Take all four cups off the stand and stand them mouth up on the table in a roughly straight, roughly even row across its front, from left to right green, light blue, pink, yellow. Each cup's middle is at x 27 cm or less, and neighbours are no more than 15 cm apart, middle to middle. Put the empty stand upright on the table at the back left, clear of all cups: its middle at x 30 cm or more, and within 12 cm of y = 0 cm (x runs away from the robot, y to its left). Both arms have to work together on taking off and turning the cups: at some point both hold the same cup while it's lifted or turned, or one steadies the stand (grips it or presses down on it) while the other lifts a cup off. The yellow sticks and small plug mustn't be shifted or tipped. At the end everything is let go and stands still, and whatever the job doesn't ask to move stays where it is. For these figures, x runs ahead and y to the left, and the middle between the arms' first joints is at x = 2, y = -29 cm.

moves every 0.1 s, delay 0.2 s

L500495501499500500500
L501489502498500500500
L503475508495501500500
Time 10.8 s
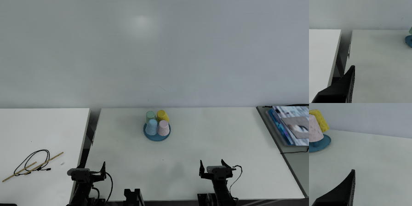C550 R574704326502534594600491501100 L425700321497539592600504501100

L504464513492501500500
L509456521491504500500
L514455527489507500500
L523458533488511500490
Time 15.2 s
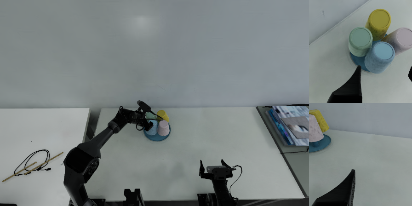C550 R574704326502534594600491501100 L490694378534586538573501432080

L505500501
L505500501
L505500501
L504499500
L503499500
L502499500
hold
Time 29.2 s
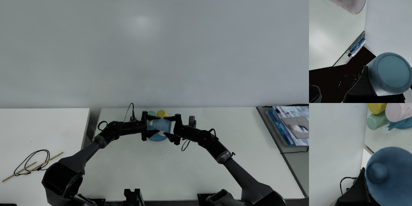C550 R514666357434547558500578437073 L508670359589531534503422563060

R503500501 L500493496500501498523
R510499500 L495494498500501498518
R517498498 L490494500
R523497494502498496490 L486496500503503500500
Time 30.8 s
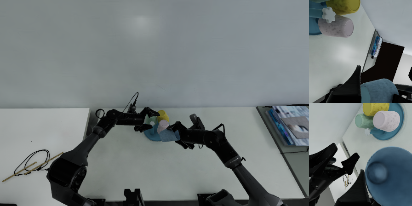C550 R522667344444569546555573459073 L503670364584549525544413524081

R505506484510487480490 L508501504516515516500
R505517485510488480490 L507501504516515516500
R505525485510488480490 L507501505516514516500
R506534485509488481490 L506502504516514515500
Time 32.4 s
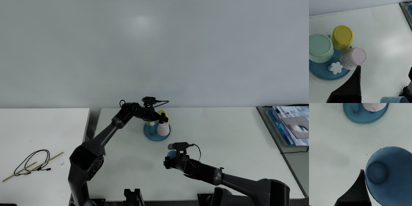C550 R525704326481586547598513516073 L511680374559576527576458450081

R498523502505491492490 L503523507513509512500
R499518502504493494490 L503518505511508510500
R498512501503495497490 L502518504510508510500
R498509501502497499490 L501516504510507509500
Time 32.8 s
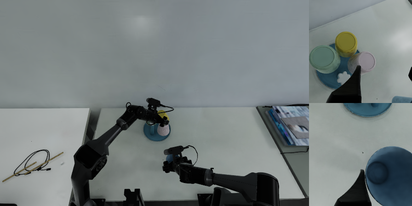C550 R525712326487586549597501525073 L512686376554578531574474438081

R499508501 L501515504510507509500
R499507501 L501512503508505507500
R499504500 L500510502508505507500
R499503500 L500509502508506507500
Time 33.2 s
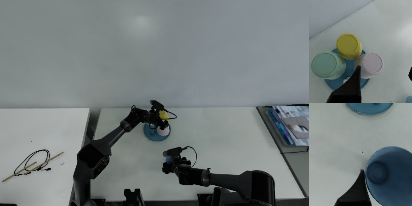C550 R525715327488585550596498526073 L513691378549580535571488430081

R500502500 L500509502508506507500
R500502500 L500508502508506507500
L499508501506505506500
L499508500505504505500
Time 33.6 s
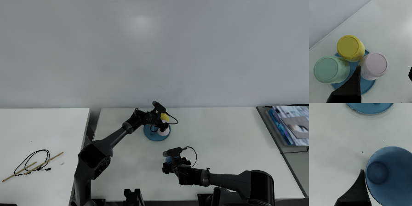C550 R525716327488585551597498526073 L513694378545580539567499425082

L499506500503502503500
L499503500
hold
hold
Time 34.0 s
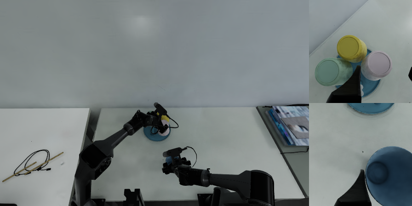C550 R525716327487585551596498527073 L513696379543580541564505423082

hold
hold
hold
hold
hold
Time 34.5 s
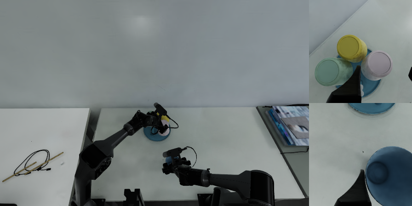C550 R525716327487585551596498528073 L513696379543580541564506423082

hold
R500503500 L502504502499499500500
R500507499 L503509504498498500500
R501512498 L506520508495495501500
R502517498 L509527511492492501500
R501516498 L509529511492492501500
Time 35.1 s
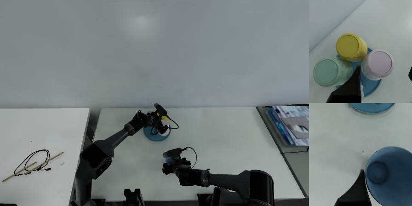C550 R525717326487585551596498528073 L513699379542581541564505423082

R501513499 L507528508493494502500
R500508499 L504519504495496501500
R500505500 L503511502497498501500
R501505499499500499514 L501504501
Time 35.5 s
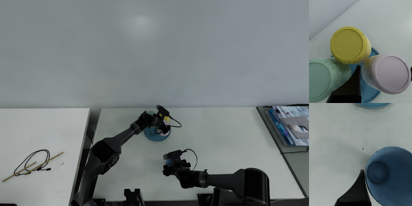C550 R526721326486585552596499528073 L516708382538584538569502428082

R501505498499500499514 L500503500
R501505498499500499510 L499502499
R501503499 L499502499
R502502500 L499502499
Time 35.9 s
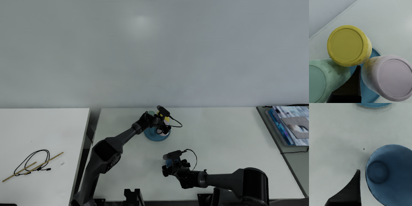C550 R525722326486585551596499528085 L517710383538585538569502428082

R502502499 L499502499
R501502499500500499511 L499502499498499500460
R501501500500500499511 L499502499498499500460
R501501500500500499505 L499502499498499500463
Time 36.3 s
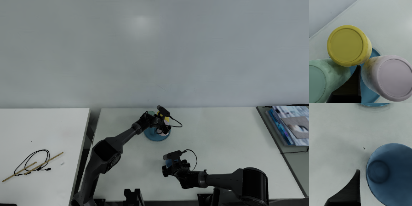C550 R525723326486585551596499528088 L517710383538585538569501428074

L499502499499499500468
L499502499499499500468
L499502499499499500468
R502498500 L499502499
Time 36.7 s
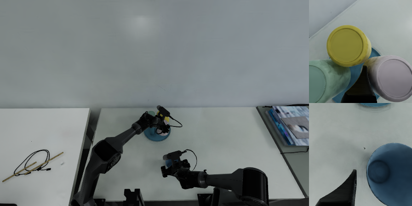C550 R525723326485585551596499528095 L517710383538585538569501428063

R501494500 L499502499
R501480500 L499501499
R501465501 L499500499
R501453500499502502500 L499489499
R502449498498502503500 L499479499
R503454496495505508500 L499462499
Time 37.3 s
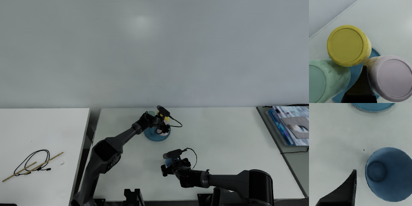C550 R525716326485585551596499529095 L517710383537585538570501428063

R505459496493508513500 L500447501
R504469499492510516505 L500440501500500499490
R502476502492510517505 L499441500500499498490
R501483503494508514500 L498455499
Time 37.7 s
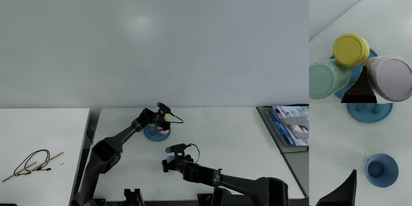C550 R525702325480586548597510523096 L517701383537586536570500429063

R497482508494507517500 L495461497496495494490
R495479513493508520500 L494461496493492490490
R493475517493509523500 L493463493489489486490
R493473518493510523500 L491464491487487483490
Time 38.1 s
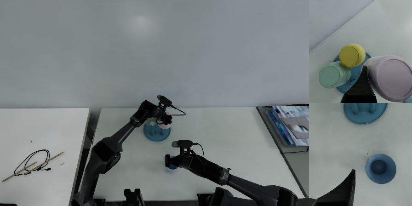C550 R527698326472586542596526509099 L517687382538585535572496431063

R493472519494510523500 L490471488486487482490
R493472520494510524500 L490479486484487483490
R493473520494510524500 L490487485483487484490
R493473520494511523500 L491490486482488484490
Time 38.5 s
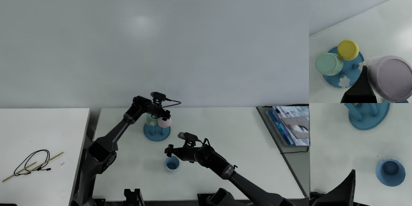C550 R526692332458582537587548493099 L515679379547583530579475444063

R494475519493511522500 L491490486483488484490
R495476519492510522500 L491489487484488484490
R495476519492510522500 L491488488484487484490
R495475518492510522500 L492488489484487484490
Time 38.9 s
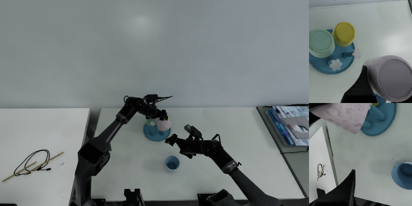C550 R524684338444573538571567476099 L511678374555581520581453464063

R495475518492510522500 L492488489484487483490
R496475519492510522500 L492487489484487483490
R496475519492510523500 L492487489485487483490
R496474519493510523500 L492487489485487483490
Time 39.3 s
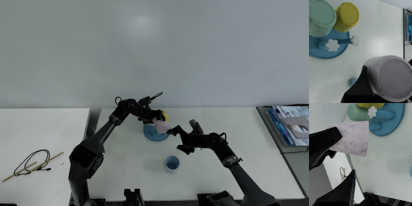C550 R523678344433563539549577460099 L508678369565575513576436488063

R497475517493510523500 L491487489486487483490
R497476516493511522500 L491487489486486483490
R497480513493510521500 L491487490486486484490
R498484510493509520500 L492488491486487484490
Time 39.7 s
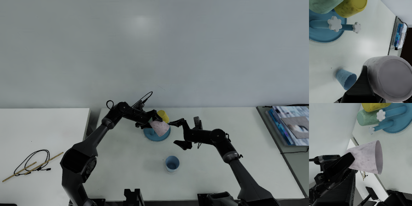C550 R523672351425550543524582447099 L505677364574566510565425512063

R500490507495507514500 L494489495491490488490
R500493504497504509500 L495489496492491489490
R500495503498503506500 L495489497492491489490
R501496503498503505500 L495489496492491489490
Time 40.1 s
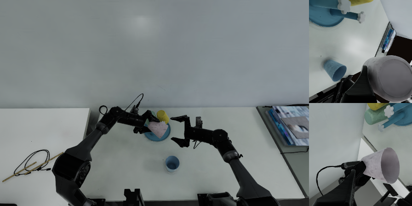C550 R522668354421540547505580440099 L503676360581557511552420532063

R501496502499502504500 L495489497490489487490
R501496502500502503500 L495489497487488485490
R501496502 L496489498486487484490
R501496503 L497489499485486484490
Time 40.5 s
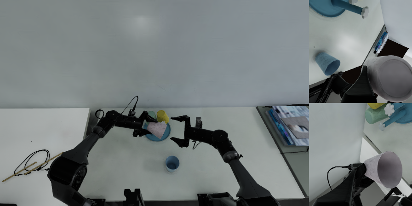C550 R522668354421538548502579439099 L501675357585550514539420546063

R501496503 L498489501486486484490
R501496503 L499490503486486484490
R501496502 L499490504491490488490
R501496502 L499490503494493491490
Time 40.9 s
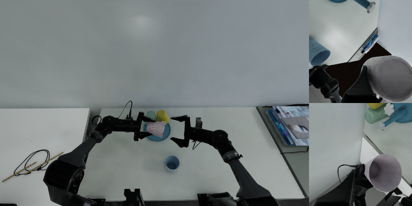C550 R522668354421538548501579439099 L501675356590540520518426565063

R501496502 L499490502498496495490
R501496502 L499491502500498496490
R501496502 L499492502501499497490
R501496502 L499492501502499498490
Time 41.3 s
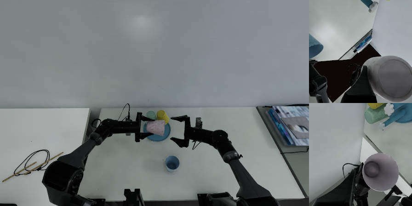C550 R522668354421538548501579439099 L501674357591535524508431572063

R501497502 L499492501
R501498501 L499492501
R501499501 L499492502
R501499501 L499493502
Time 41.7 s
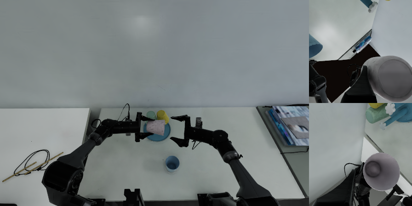C550 R522667354420537548499579438099 L501674357591535524507431572063

L499492501
L499492501
L499493502
L499493502
L499493501
L500492501
L500493501
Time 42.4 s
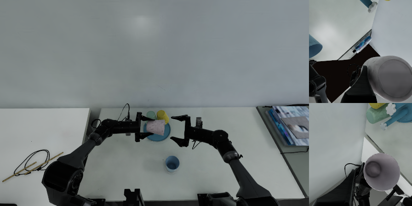C550 R522667354421537548499579439099 L501674357591535524507431572063

L499493502
L499492502
L499492502
L499492501
L499492501
L499493501
L500493501
L500492501
L499492501
L499492502
R496501501 L499492502
R491503502 L499492501
R480506505 L499492501
R471509506499501499500 L499492501
R468509507 L499492501
R469506507 L500492501
R474502506 L500493501
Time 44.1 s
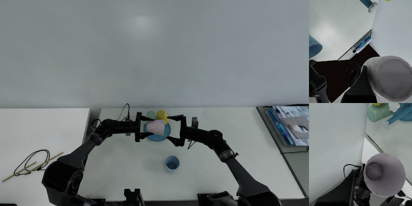C550 R516669355421537549499580439099 L501674357591535525507431572063

R480500504 L500495501
R487499503500500501491 L500496501
R492498502500500501491 L500496501
R495498501501500500464 L500496501
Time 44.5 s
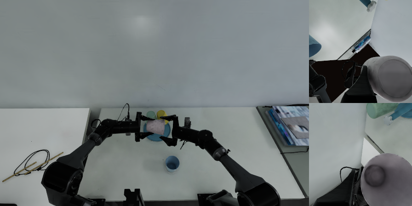C550 R509671357422538550499579439099 L501673357591534525506430572063

R496498500501499500468 L500496501
R497499500500499500482 L500496501
R497499500500499500483 L500496501
R496500499500499500483 L500496501
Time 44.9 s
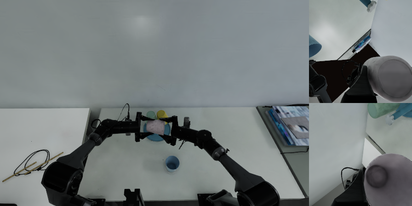C550 R508671357423537551498579439077 L501673357591534525507430571063

R496500499 L500496501
R497500499 L500496501
R497500499 L500496501
R497500499 L500496501
R496500499 L500496501500500499521
R497500499 L500496501500500499521
R497500499 L500497501500500499517
R497500499 L501498499
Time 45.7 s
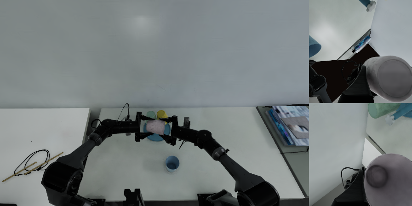C550 R508671358423537551498579439077 L501673357591534525506430571074

R496500499
R496500499
R497500500
R501499499 L499499499
R503499499 L497500500
R512498496500498499490 L490500501
R520498494 L485501501501502501500
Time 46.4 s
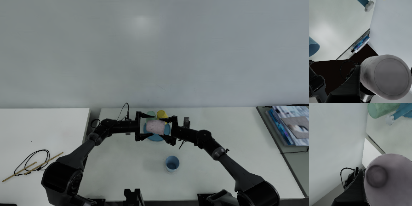C550 R508671358423537551498579439077 L500672358591533526505430571083

R524498489502495493490 L485502500506505505500
R523498486503492488490 L487504498510508509500
R522499482504490483490 L493503498514511513500
R521498481505489480490 L496503499516512515500
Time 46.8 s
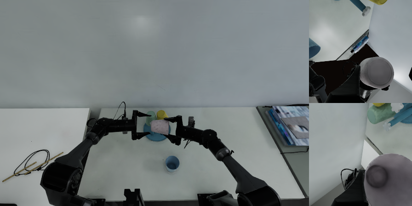C550 R515671357424540551502580440077 L496672359591533526507428569083

R522498479505489478490 L499504503517513516500
R523498478505489477490 L499507507517513517500
R525499477505490477490 L499509512517513517500
R527499477505490477490 L500510514516513517500
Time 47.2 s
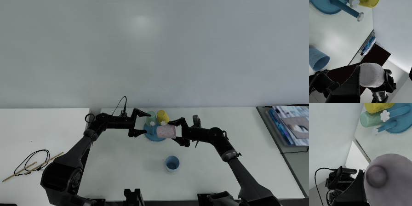C550 R522671351428554544527580447077 L494671360588542522525419553083

R527500477506490477490 L501509516516513517500
R528500478506491477490 L502509518516513518500
R528505479507491477490 L501509519517513518500
R529510479508491477490 L501510520517512517500
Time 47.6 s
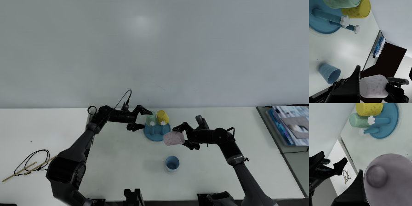C550 R530671344438568540553573457077 L493671366582553521545417533083

R528519480507490477490 L501510520517512517500
R527529479505490476490 L501509520516512517500
R519524484503492483490 L500508514511509513500
R518526486503493484490 L500510512510508512500
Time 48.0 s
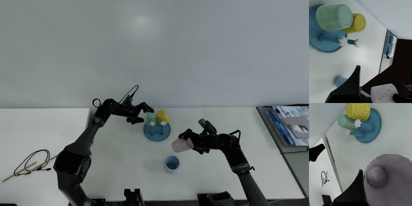C550 R539675338452578541573561469077 L493671374575562522562422510083

R518528486504492484490 L500512514511508512500
R517527488505493485490 L501512514511508511500
R518530490506493483490 L500515516511509512500
R517533492507492482490 L500517518512509514500
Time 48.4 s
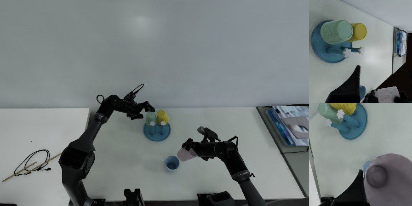C550 R544683332462584538584549476077 L493672377570568523570429497083

R514527495506494485490 L501516515511508512500
R513529497506494484490 L500520516511509513500
R511532497507493483490 L500523519513510514500
R509525499506495486490 L500520517511508511500
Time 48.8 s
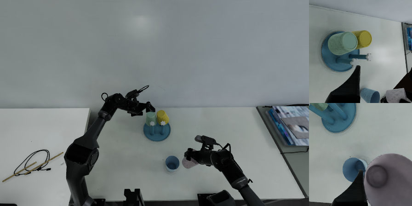C550 R549695328474588539593533487077 L493676382564573525577439482083

R507526502507495485490 L500522519513508512500
R505527504508494484490 L501523522515509513500
R503521504507495488490 L501518519513507511500
R502518504505496490490 L501520518513507511500
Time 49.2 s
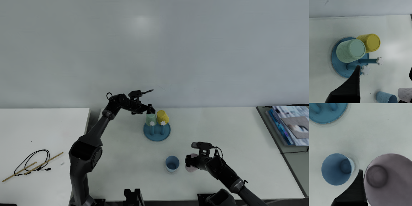C550 R552706326488590543599515497077 L493682387557578527581453465083

R501516504504496491490 L501520517513507511500
R500515503503497492490 L501518516513507510500
R500511503503499495490 L500519513512507511500
R500508503502499498490 L500519511511507511500
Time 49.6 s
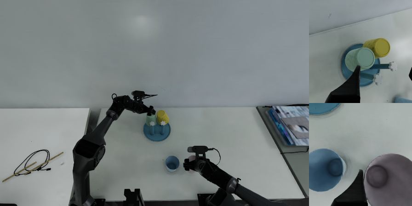C550 R553713326496588547600503503077 L493687392551580533582467453083

R500506503 L500518509510506510500
R500505502 L500517508509505509500
R501503502 L500516507509505509500
R501502502 L500516506510506509500
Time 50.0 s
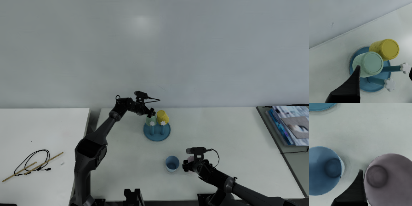C550 R553715326498588548600501504077 L493690395546580537581479445083

R501502502 L500515505509506509500
R501501502 L500512504507504507500
R501501502 L500509504505503504500
R501501502 L501507503503501503500
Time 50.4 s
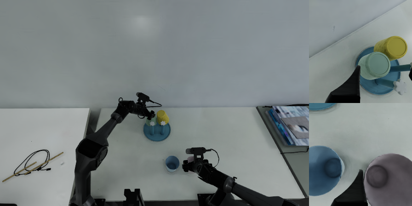C550 R553716326497588548600500505077 L492694396542581542578492438083

R501501502 L501505502503501502500
R501501502 L501504502
R501501502 L501504502
L501503502
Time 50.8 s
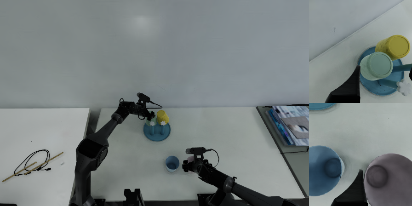C550 R553716326497588548600500505077 L492695396541580543577495436083

L501503502
L501503502
L501503501
L500503500
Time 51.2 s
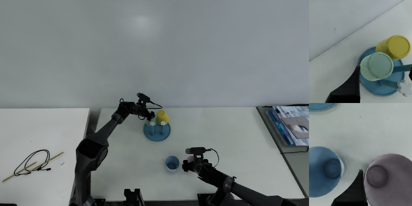C550 R553716327498588548600500505077 L492695396541580543577495436083

L500503500
L500502500
hold
hold
